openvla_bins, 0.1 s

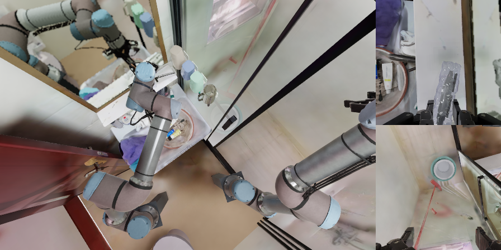R 582 -91 651, -16 -24 96, -94 32 -8, 87. L -221 -214 1036, -17 -2 98, -53 -84 -11, 30. Camera 1459, 0 -21 -98

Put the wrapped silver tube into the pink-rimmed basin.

128 128 128 128 128 128 255 144 142 129 126 131 126 0
